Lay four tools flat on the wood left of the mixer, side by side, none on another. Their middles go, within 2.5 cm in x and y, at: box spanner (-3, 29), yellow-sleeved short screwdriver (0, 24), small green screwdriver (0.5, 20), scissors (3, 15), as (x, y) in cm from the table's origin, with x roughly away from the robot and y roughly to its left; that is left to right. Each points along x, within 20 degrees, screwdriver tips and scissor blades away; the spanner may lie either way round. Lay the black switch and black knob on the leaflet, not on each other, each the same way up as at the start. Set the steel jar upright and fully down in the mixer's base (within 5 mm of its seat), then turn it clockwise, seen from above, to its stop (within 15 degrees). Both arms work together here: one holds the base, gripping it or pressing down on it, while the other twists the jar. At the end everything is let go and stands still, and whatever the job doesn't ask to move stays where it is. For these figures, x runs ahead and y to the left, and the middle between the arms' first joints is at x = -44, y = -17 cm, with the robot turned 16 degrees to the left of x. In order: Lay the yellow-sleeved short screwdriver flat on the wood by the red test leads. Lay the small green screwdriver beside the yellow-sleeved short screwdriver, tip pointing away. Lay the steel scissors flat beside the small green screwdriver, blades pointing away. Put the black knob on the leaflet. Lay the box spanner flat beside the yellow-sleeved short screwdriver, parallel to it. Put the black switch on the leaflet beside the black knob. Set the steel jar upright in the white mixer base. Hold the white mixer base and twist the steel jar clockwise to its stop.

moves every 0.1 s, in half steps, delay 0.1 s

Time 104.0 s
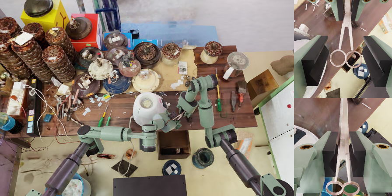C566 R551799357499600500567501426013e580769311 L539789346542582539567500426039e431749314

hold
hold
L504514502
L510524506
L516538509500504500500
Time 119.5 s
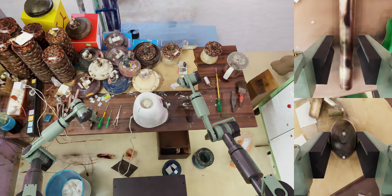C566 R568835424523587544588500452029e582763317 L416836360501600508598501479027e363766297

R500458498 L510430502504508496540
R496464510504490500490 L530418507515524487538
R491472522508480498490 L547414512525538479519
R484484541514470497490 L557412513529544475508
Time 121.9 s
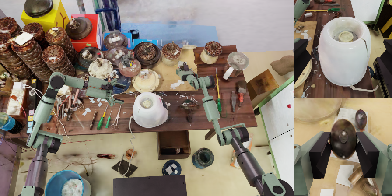C566 R560826446493571570600500510029e594770314 L474765370588548496496500400073e371756309

R497518512
R497524518
R497532520
R497526516
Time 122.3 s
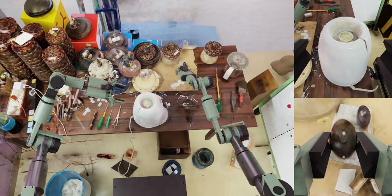C566 R559831448493571570600500510029e593768316 L474765370588548496496500400073e371756309

R500522508
R500508504500500500514
R500500500500500500513
R500500500500500500510
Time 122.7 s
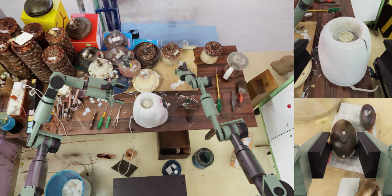C566 R559833451493570571600501510030e592765318 L474765370588548496496500400073e371756309

hold
hold
hold
R500490492
R501480486
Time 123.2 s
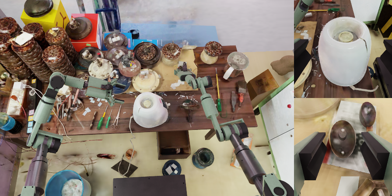C566 R559834450493571570600501510040e592766318 L474765370588548496496500400073e371756309

R507462474500502500500
R514448465500504500500
R536434464504514502500
R558432463506522504500
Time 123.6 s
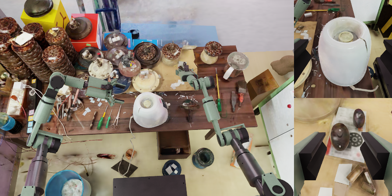C566 R562824444495570571600500507040e595772313 L474765370588548496496500400073e371756309

R572422465508524502500
R580416468508528502500
R584418468508530504500
R582420468510530504500
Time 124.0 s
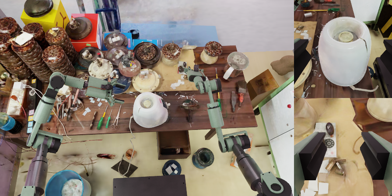C566 R575807437507566575599504488040e598778307 L474765370588548496496500400073e371756309

R588430470508530504500
R591440472506530502500
R599454477504530502500
R605466479504530502500
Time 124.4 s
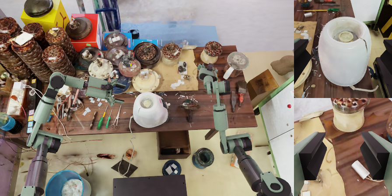C566 R595792431522562575594508466040e600779306 L474765370588548496496500400073e371756309

R613480483504532500500
R619492486502532500500
R621496486500530502500
R621498488500530502500
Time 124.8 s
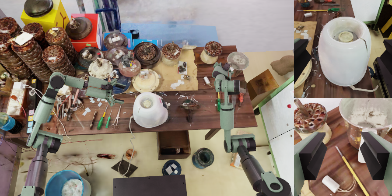C566 R620787427539561569583510445040e605778307 L474765370588548496496500400073e371756309

R607500489500528500500
R591500490500524500500
R562498495500516500500
R538498496500508500500
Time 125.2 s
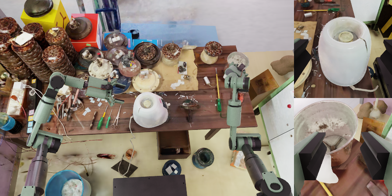C566 R640788425550561561572510431040e610777309 L474765370588548496496500400073e371756309

R516498499
hold
hold
hold
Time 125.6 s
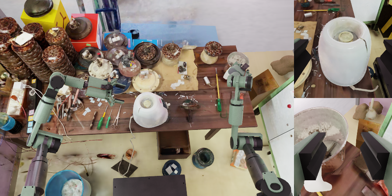C566 R645787425553561559569510428040e611776310 L474765370588548496496500400073e371756309

hold
R508506508500502500493
R513508517500502500493
R529520529500500500494
R542528542
R538532538
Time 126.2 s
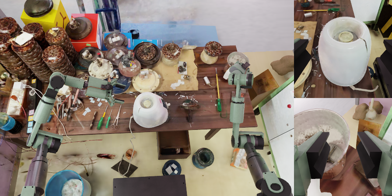C566 R649791429553561558568509428032e613774311 L474765370588548496496500400073e371756309

R531536528
R521534521
R515536513
R512530509
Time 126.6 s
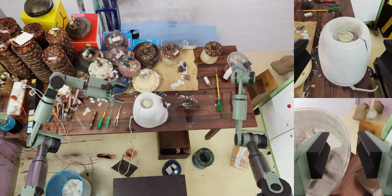C566 R655798435553561558568510428032e616772313 L474765370588548496496500400073e371756309

R508524508
R504512504500502500469
R502502500500502500469
R500500500500500500481
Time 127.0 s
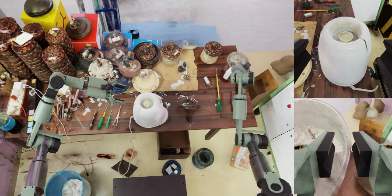C566 R657803436553562558568510427014e616772313 L474765370588548496496500400073e371756309

R500500500500498500493
R500500500500500498493
R500500500500500498493
hold
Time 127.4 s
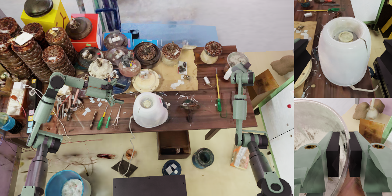C566 R657803436554561558568510427008e616772313 L474765370588548496496500400073e371756309

hold
hold
hold
R500488500
R500474500498500502493
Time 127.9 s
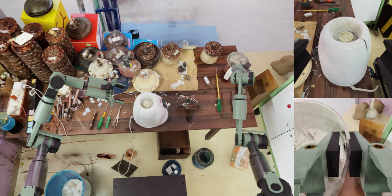C566 R657803436554561558568510427008e616772313 L474765370588548496496500400073e371756309

R498450498
R496430500498500504493
R478428495500492504493
R461430488502486504493
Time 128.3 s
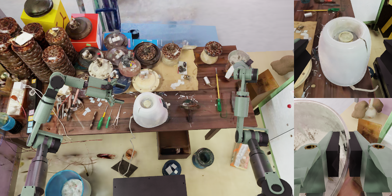C566 R655793435552564557570507429008e616769316 L474765370588548496496500400073e371756309

R433434477500478504493
R411432470500470502493
R405434467502466502493
R400436465502464502493
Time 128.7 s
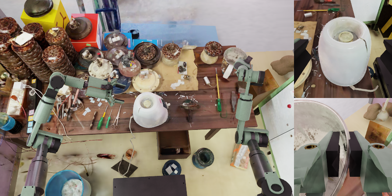C566 R641777430539565565582508443008e616770315 L474765370588548496496500400073e371756309

R402434465502466502493
R402432465502466502493
R402432465502466502493
R400434465500466502493
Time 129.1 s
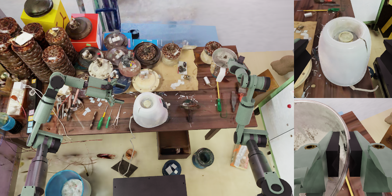C566 R620763422520565573594509467008e614770315 L474765370588548496496500400073e371756309

R397438467500466502493
R395442467502466502493e489474521
R394452463502464502493e487478517
R392458463500464500493
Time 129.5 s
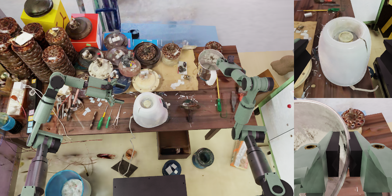C566 R597751414498565576599509494008e611765319 L474765370588548496496500400073e371756309

R388466463500464502493
R386472462502464502493
R384480460500462502493
R382484460500462502493
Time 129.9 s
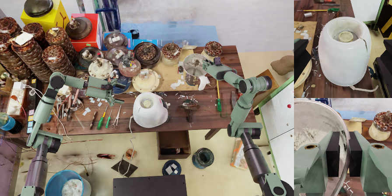C566 R576745407480565573598509519008e606762322 L474765370588548496496500400073e371756309

R380484460500464502493
R380486460500464502493
R386488460500464502493
R392492461500466502493
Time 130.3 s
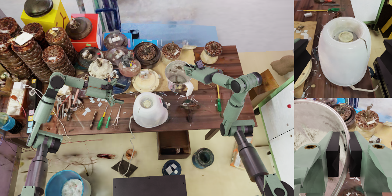C566 R547742397458565563587509549008e595760323 L474765370588548496496500400073e371756309

R404496465500472502493
R409498468500474502493
R415502470500476500493
R415504468498476500493
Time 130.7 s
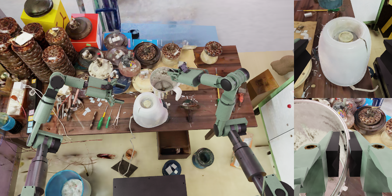C566 R527742390445565552574509567008e587758322 L474765370588548496496500400073e371756309

R419504470498476502493
R421504472500478502493
R443504479500484502493
R465500486498490502493
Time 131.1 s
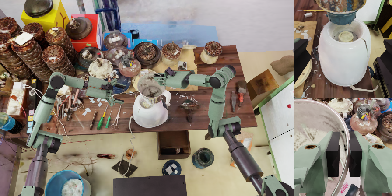C566 R510743384436565541561510579008e581757321 L474765370588548496496500400073e371756309

R484498493
R496498498
hold
hold
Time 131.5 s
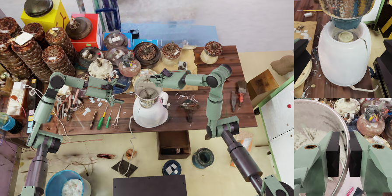C566 R507743383435565538558510581008e579757320 L474765370588548496496500400073e371757309

R496506498 L504502498500502494500
R492516498 L508506498501502488500
R492524498 L518512499497500474500
R494528498 L526518499496502464500
R498532498 L530526497494502458500
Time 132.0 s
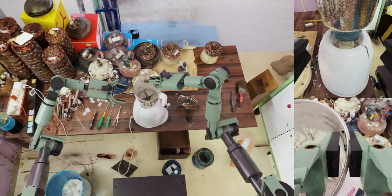C566 R506747382435565538558510581008e580760318 L476766370594535495494501400073e373762306

R500534498 L532524496494502452500
R500536500 L532522496494502452500
R500538500 L532524498494502456500
R502534500 L532522498495502472500
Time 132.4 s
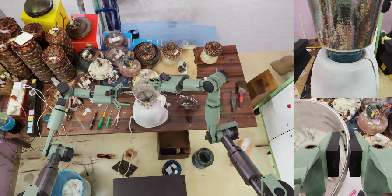C566 R505753383434564539558511580008e581765315 L483771369600500493493501400073e384773301

R500528500 L534524496497502488500
R500514500502500500522 L528514497
R500504498502500498522 L518510499
R502500500500500498519 L510506498
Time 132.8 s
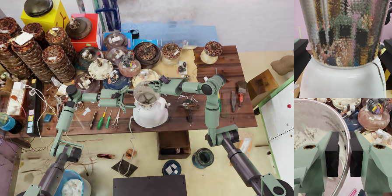C566 R505758382434565539558511581009e582768313 L489774369599490492492500400073e392774301

R502500500500500500505
hold
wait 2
R502504502 L512506501
R502506504 L524512501
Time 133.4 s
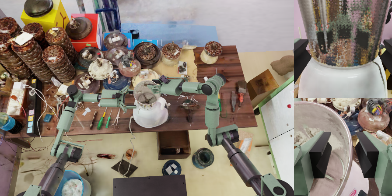C566 R505757382434564539558510581028e582768313 L490775368599490492492500400073e393774301

R502504502 L520522499
L512528499
L506526500
L504524500
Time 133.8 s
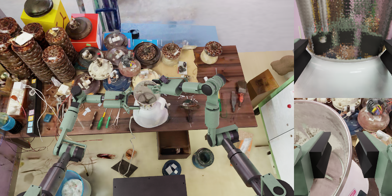C566 R505758382434564539558510581028e582768312 L493779369599489492492500400073e396774302

L502516500
L502508500
L500508500
L500508500
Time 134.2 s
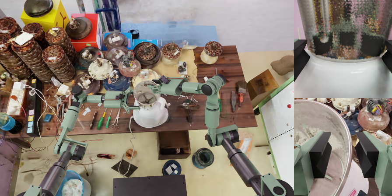C566 R505758382434564539558510581028e582768312 L494779369599487492491499400075e397773303

L500510500
L500510500
L500508500
L500508500
L500508500
L500508500
L500510500
L500508500
L502508498
R500500502500500500472 L500510500
R502500502500500500472 L500508500
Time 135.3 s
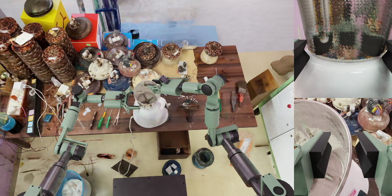C566 R505758382434564539558510581023e582768312 L494779369599487492491499400075e397773303

R502500502500500500483 L500508500
R500500502500500500493 L500510500
R504500498500510500493 L502508500
R510500496500518500493 L500508500
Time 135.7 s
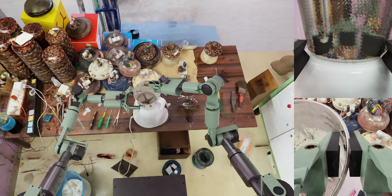C566 R506758383435564540560510580008e581769312 L494779369599487491491499400075e397773303

R516502493500530500493 L500508500
R519502489500542500493 L500508500
R517502485500542498493 L500508500
R517502483500542498493e479506485 L500510498
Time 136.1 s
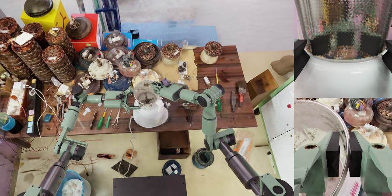C566 R509758381447564555578511562008e578772308 L494779369599487492491499400075e397773303

R515500481502544500493e481502489 L500510498
R517498483502544500493 L500508500
R513498481500542498493 L500508500
R509498478500542498493 L500508500
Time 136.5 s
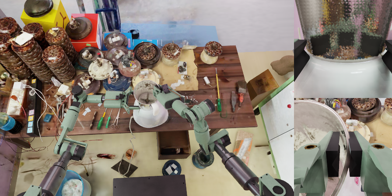C566 R513758377468564570594511532008e572772304 L494779369599487492491499400075e397773303

R507498482500534498493e474484503 L500508500
R503500486500522498493e489484513 L500510500
R500498494502510500493 L500508500
L500508500
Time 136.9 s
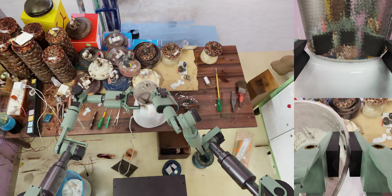C566 R514757374485564575599511511008e566769304 L494779369599487491491499400075e397773303

L500510500
L500508500
L500508500
L500510500
L500508500
L500508500
L500510500
L500508500
L500508500
L500510500
L500508500
R500500500500500500525 L500508500
R500500500500500500525 L500508500
R500500500500500500522 L500508500
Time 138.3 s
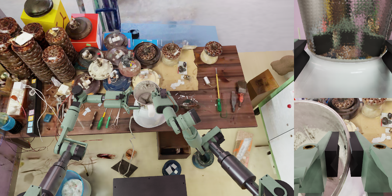C566 R515757374485564575599510510010e566769304 L494779369599487491491499400075e397773303

R500500500500500500506e506494508 L500510500
R500488496e501486516 L498498500
R502476490 L496486500
R501460480 L490476500
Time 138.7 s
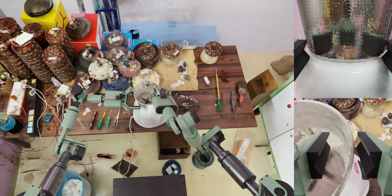C566 R514757373485564575599510511032e566768305 L494779369599488492491499400075e396773303

R501446474 L482464501
R527454479 L456472504
R549468484 L432480505
R567484489 L426482506
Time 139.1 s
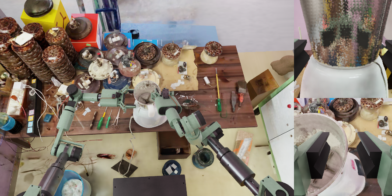C566 R518747368485564575599510511032e564762309 L487775369599490492492500400075e391774302

R576494492e547500528 L428482506
R556496495e537500522 L448486505
R536500498 L468492504
R516500499 L486496501
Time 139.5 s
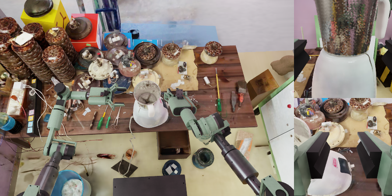C566 R531745367486564576599510510032e571762314 L474772370599490492492500400075e384772302

hold
hold
hold
hold
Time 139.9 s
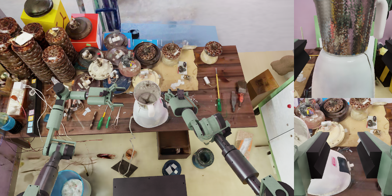C566 R532745367485564576599510511032e571762314 L473772370599490492492500400075e383772302

hold
hold
hold
hold
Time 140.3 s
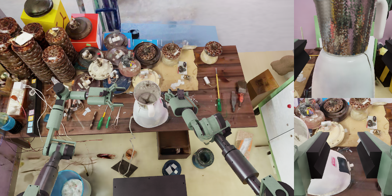C566 R532745367485564576599510511032e571762314 L473772370599490492492500400075e383772302

hold
hold
hold
hold
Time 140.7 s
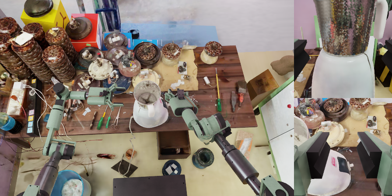C566 R532745367485564576599510511032e571762314 L473772370599490492492500400075e383772302

hold
hold
hold
hold
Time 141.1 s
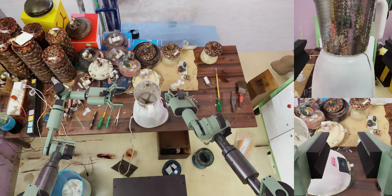C566 R532745367485564576599510511032e571762314 L473772370599490492492500400075e383772302

done
